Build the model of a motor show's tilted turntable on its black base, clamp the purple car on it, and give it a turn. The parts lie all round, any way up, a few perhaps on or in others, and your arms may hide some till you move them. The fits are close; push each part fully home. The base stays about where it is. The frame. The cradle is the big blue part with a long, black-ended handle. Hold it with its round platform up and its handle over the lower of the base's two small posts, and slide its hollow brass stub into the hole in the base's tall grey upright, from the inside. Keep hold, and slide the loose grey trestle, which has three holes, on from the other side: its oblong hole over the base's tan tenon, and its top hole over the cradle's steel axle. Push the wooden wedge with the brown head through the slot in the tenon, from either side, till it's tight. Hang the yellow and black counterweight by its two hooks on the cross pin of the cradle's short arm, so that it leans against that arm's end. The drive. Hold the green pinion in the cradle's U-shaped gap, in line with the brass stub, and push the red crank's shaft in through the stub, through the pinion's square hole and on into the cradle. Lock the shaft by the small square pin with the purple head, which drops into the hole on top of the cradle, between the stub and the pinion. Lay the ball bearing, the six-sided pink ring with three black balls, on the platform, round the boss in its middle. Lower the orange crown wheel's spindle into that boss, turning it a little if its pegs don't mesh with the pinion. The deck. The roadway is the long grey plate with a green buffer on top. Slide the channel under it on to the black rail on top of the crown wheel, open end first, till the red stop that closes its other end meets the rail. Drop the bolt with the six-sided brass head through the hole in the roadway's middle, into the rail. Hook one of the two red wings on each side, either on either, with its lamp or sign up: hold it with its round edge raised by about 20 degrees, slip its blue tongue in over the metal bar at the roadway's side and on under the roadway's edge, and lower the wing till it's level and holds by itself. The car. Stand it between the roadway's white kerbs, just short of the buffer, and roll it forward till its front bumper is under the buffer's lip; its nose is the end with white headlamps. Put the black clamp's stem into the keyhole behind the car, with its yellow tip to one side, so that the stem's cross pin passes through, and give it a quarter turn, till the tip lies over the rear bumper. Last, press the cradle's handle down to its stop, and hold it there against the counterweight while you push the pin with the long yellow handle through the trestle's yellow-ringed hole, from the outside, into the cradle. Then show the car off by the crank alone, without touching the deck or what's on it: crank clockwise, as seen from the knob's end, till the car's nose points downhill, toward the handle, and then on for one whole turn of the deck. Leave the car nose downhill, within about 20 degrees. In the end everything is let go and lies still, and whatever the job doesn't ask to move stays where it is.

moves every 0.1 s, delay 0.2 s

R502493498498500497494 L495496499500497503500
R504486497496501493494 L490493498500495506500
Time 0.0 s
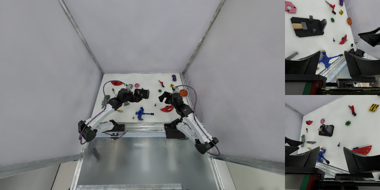C561 R545684345470550581589545506088 L487686345565551556575444464087

R508468493494502488469 L475480496501490511480
R511449492495502484473 L464463494503488513480
R517441489495503480460 L453447494505486515469
R523443485494503477475 L445445491505486516482
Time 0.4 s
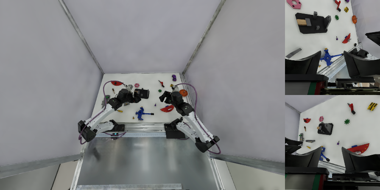C561 R544680344472555578591541504066 L483688344558558557581449470075

R527450482492503474473 L440453489503486519472
R530454481491503471488 L437462487501487522483
R529467482492503473493 L439468487499487522476
R528479484493503475500 L444471487499489521486
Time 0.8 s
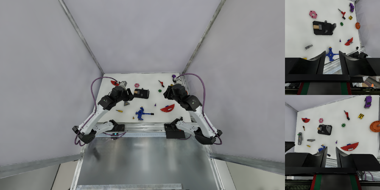C561 R546658342480561577596527503027 L471670343543560567589460478041

R527491486494503477500 L451477489498491519490
R523496489496502483500 L455480490498492519500
R519495493499502488500 L460481491499493517500
R516497495500502492500 L465481492500494515500
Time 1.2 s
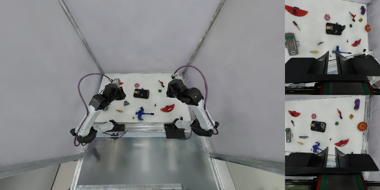C561 R549651339493569572600508502023 L457660340526566571596474488022

R512496497501502494500 L469484493500495513500
R509495499502501496500 L473485494500495511500
R507495501502501497500 L479489496501496509500
R506495501502501498500 L482489497501497509500
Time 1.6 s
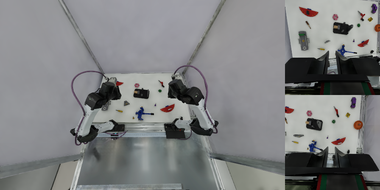C561 R551651338497571570600503501023 L449656338515569571599486494022

R504496501 L484489497501497508500
R502498501 L485487498502497508500
L485487498502496508500
L484488497502496508500
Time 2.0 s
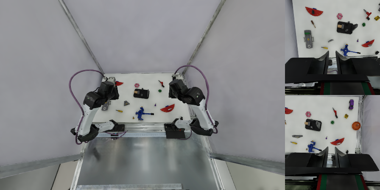C561 R553650338499570572600501501023 L445654337508571570600492497022

L486487497502497508500
L489489498503498506500
L491491498503498504500
L493493499502499503500
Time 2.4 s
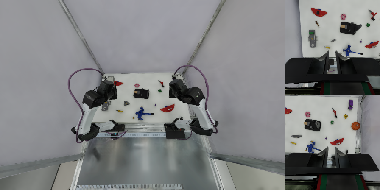C561 R553650338500570572600500501023 L442652337502571570600497500022

L494493499502499502500
L495493499502499502500
L495492500503499502500
L496493500503499501500
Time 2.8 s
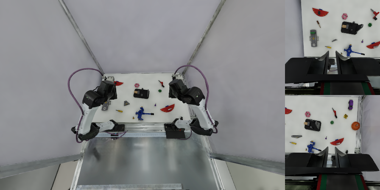C561 R553650338500570572600500501023 L441652337500571570600499500022

L498495500
L499498500
hold
hold
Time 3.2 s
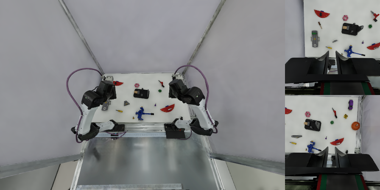C561 R553650338500570572600500501023 L440651337499570572600500502022

hold
R498503499499496500500
R496505499498492499500
R488515495496486499500
R481524493494480499500
R474535491493477499506
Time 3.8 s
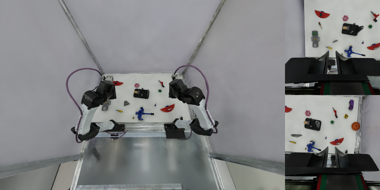C561 R553650337498570571600499504023 L440650337499569572600500502022

R468538491493475499506
R471529494495479501505
R468528494496479502505
R468529494497479503505
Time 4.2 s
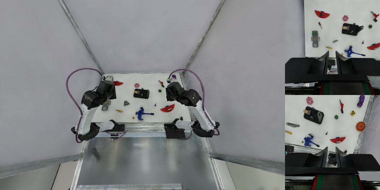C561 R548660334489576564598496522028 L440650337499569572600501501022

R470528493497481503500
R469530492497480503500
R466530492497480503500
R468530492498481503500
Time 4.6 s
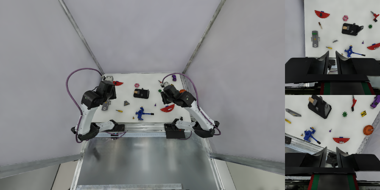C561 R542669332479579557592497538033 L440650337499569572600501501022

R467533491497480503508
R467533491498480504508
R469531491498481505505
R467532490498480505500
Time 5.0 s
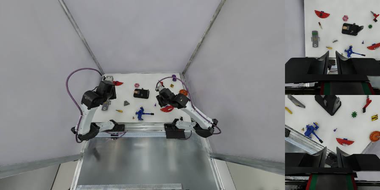C561 R535679329471582549585498553038 L440650337499569572600501501022

R465532490498479505500
R466531490498480505500
R466533489498479505506
R465535490497479505506
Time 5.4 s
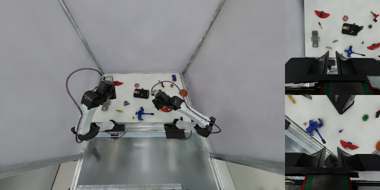C561 R527689326463583541574500567040 L440650337499569572600500501022

R467534490497480505505
R465536489497479506500
R464536488498478506500
R467533488498479506500
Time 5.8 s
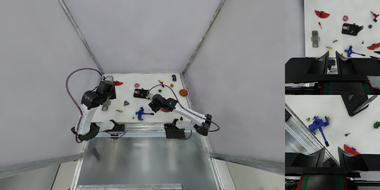C561 R520699324456584532562503578046 L440650337499569572600500501022

R468530489498480506500
R472526491498482507500
R474523491498483507500
R478521490498484506500
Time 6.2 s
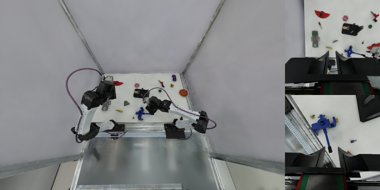C561 R513709322450584522548506587046 L440650337499569572600500501022

R482516490498487505500
R485514490498488505500
R487513491498489504500
R489514491498489504500
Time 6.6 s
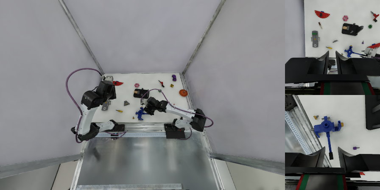C561 R508714321446582516538508592046 L440650337499569572600500501022

R490515491497490503500
R491515490497490503500
R491514490497490503500
R493512491497491503500
